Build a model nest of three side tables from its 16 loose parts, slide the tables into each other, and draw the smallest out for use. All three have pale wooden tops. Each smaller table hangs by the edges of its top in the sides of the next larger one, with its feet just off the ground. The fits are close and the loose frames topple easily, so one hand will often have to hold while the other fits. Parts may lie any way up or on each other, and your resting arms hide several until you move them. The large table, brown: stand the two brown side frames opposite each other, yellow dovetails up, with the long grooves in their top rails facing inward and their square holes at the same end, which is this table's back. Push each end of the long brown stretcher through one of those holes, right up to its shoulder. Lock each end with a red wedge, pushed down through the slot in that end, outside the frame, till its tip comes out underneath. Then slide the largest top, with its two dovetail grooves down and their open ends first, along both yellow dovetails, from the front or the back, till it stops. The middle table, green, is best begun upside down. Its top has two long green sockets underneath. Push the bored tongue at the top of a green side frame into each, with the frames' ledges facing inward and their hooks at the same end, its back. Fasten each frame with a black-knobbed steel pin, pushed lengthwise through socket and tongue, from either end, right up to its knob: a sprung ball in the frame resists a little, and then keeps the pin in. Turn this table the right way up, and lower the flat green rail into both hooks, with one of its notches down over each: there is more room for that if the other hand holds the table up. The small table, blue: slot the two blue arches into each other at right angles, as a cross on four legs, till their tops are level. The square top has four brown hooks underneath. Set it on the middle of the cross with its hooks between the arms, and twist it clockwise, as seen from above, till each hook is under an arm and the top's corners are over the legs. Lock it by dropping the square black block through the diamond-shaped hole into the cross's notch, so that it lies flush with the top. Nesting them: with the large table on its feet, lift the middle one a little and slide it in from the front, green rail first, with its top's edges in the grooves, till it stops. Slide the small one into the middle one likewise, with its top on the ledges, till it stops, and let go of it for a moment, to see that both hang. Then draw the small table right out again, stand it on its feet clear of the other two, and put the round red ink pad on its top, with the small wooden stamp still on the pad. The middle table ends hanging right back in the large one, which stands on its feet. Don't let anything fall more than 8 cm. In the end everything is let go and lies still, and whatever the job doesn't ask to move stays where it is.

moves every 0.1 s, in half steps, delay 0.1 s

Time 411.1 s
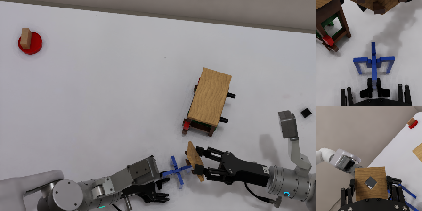C571 R516711294402494518509571570061e612676216 L503745292576558528535500406007e389666242

R484516502537470457490
R484514504539468457490
R484514504539468457490
R484514504538470455490
R482512502538468455490
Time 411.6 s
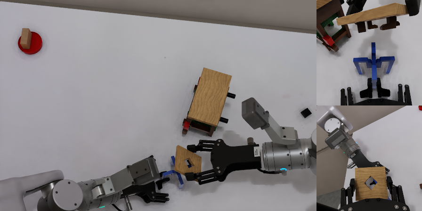C571 R512717293406533494508539592061e610669227 L503745292576558528535500406007e389666242

R480510501539468457490
R480512501539468457490
R484516500533472461490
R484518500528474468490
R490522499519482477490
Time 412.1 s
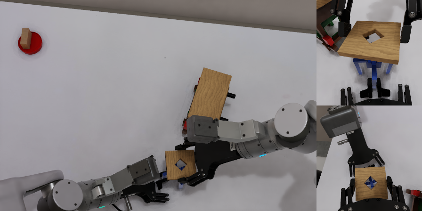C571 R509722293429569488490507599061e606660236 L503745292576558528535500406007e389666242

R492522499512490486490
R498520500505496493490
R498514500
R500506502
hold
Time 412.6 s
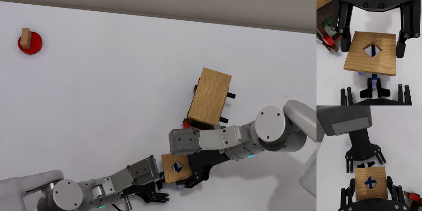C571 R508727293437576489483501599061e603659240 L503745292576558528535500406007e389666242

hold
hold
R500502500500504500490
R500502498500508500490
R501502496
R502502498
